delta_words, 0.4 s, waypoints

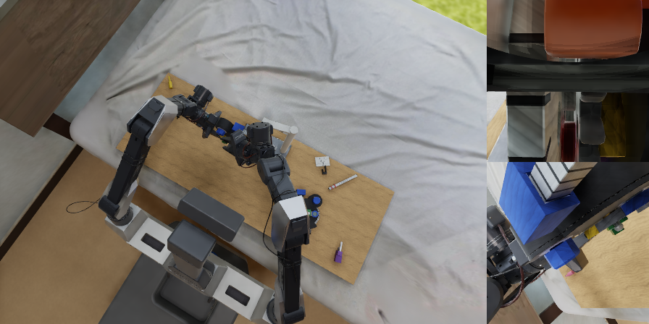R -57 920 281, -67 61 42, 21 70 -68, 29. L -62 1074 362, 77 50 -40, -45 -1 -89, 36. Camera 1229, 0 97 23, 100 0 0

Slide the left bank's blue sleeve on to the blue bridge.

R right 1 away 1 tipaway 0 close 1 L left 4 up 2 near 3 ccw 1 close 36
